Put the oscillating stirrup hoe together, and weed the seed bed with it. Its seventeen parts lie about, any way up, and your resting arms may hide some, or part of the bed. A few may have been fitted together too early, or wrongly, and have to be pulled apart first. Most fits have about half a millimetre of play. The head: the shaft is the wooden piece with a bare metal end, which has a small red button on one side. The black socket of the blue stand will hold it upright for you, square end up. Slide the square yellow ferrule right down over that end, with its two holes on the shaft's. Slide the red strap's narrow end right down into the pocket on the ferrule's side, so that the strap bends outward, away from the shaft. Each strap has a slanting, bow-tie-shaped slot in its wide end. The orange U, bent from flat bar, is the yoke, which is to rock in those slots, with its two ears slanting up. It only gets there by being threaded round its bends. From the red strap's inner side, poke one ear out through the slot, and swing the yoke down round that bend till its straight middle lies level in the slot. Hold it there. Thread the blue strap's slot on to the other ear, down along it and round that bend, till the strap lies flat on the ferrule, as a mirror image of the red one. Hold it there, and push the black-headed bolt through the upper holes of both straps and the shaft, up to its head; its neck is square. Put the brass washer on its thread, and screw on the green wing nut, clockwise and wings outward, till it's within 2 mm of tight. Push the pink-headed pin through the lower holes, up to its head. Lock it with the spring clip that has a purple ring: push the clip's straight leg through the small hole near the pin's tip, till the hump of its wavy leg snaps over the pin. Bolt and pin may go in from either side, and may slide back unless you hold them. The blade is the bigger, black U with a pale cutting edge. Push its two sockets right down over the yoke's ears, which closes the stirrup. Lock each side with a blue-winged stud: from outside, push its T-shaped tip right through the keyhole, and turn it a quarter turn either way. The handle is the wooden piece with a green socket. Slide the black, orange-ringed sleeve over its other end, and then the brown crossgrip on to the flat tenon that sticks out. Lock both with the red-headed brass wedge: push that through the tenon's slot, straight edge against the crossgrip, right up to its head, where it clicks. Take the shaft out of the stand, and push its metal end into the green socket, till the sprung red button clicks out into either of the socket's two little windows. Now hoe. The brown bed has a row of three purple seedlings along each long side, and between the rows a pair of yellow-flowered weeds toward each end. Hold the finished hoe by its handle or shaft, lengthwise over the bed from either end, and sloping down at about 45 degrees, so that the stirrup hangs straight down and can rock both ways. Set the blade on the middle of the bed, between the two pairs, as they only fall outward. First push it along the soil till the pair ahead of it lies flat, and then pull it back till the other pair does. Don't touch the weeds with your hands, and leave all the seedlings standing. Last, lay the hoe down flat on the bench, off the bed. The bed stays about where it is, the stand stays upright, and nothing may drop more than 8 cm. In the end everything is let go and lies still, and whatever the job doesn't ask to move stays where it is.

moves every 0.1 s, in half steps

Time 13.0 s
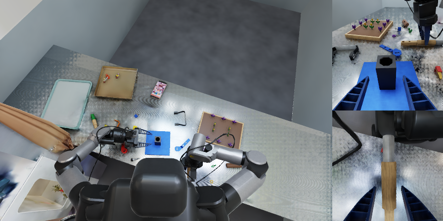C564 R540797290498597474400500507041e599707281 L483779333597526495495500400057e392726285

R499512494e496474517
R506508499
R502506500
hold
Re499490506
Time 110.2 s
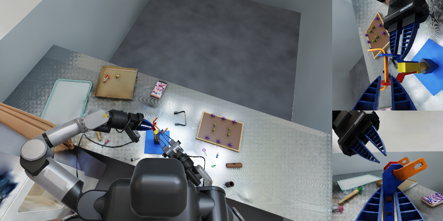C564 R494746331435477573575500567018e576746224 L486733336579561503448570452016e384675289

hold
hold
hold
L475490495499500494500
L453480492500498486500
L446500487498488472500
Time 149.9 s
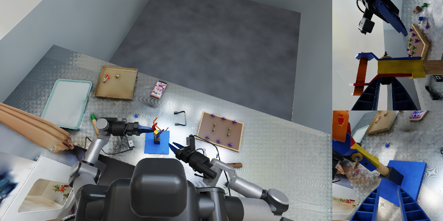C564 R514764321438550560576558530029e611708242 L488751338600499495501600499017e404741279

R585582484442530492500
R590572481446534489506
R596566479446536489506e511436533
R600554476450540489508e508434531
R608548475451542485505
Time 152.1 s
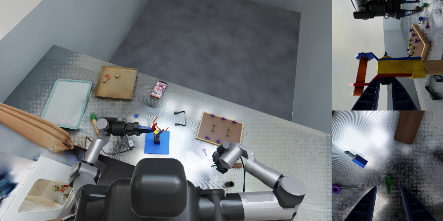C564 R580792295501600500529500404038e614683251 L488751338600499495501600499017e404741279

R498526498498502498492
R498518500
R498516500
R500514502
R500514500
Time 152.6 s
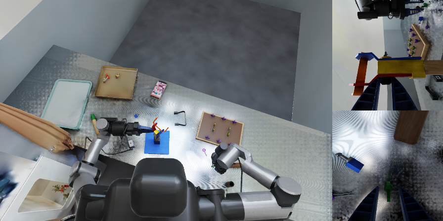C564 R579796295502600500528499404032e614689251 L488751338600499495501600499017e404741279

R502514500
R500512500
R500508500
R500508500
R502504500
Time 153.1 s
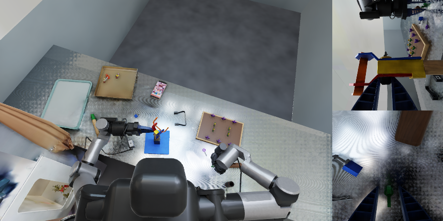C564 R579799295502600500528499404032e614691251 L488751338600499495501600499017e404741279

hold
hold
hold
R500502500
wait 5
R500500500500500500468
R500500500500500500468
R500500500500500500483
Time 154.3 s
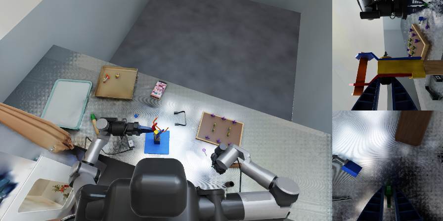C564 R579799295502600500528499404014e614691251 L488751338600499495501600499017e404741279

R500500500500500500487
R500500500500500500487
R500500500500500500487
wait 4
R500488500
R500474502
R502452502
R500438502
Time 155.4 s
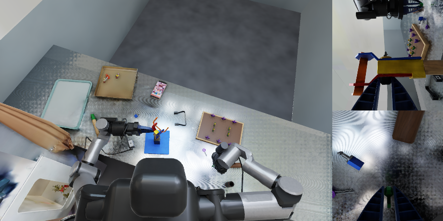C564 R579792295501600499528499404014e614686251 L488751338600499495501600499017e404741279

R503460504
R502488502
hold
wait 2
R468494500504488512490
R440492502507476521490
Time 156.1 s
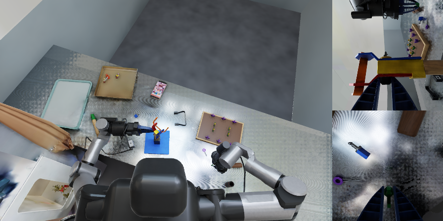C564 R575788295496600501534503406014e614681251 L488751338600499495501600499017e404741279

R413498502514464530490
R393504503517458536490
R387502500521458537490
R383498504526460539490
R385490504529462536490
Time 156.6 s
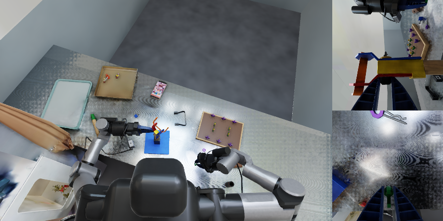C564 R547788298461591514561537430015e614685249 L488751338600499495501600499017e404741279

R386484508536466537490
R388474509541468537490
R392468511543470534490
R398454518549476532490
R405448525555482531490
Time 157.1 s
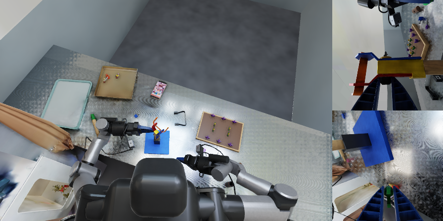C564 R519778303430563533558577475015e613698244 L488751338600499495501600499017e404741279

R422448521552488525490e489560465
R441452522547494520490e481566454
R451446527549500515490
R458442534551504515490
R467438537554510511490e426606391
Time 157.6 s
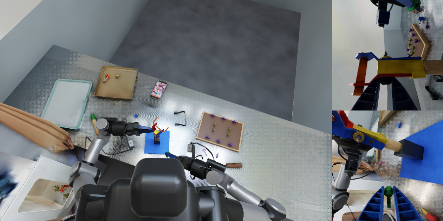C564 R504764310421532552547586519015e605717230 L488751338600499495501600499017e404741279

R480436547558520510490
R491436552559528504490
R503440562558536498490
R490464558534524499490
R477488552510512501490
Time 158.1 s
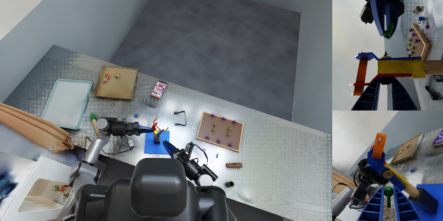C564 R501751323435504576554572544015e580737211 L488751338600499495501600499017e404741279

R480494529
R486494504e489510506
Re480508489
hold
hold
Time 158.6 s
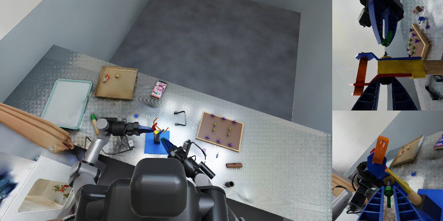C564 R499750325435503576555571545015e580740215 L488751338600499495501600499017e404741279

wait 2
R497500505
R493500509
R491498511502500502490
R491498511
R493498509
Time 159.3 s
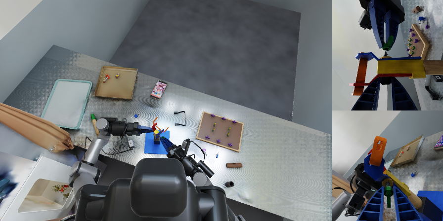C564 R498751328435502576555571545015e579741217 L488751338600499495501600499017e404741279

R497498505
R498498500
hold
hold
R498498502
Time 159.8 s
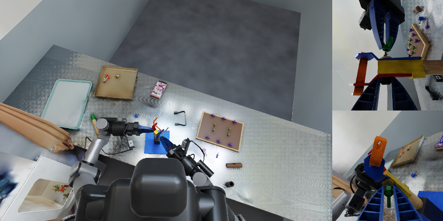C564 R497751328435502576555571545015e579741217 L488751338600499495501600499017e404741279

R496498503
R493496507
R493498509
R493498509
R493500509
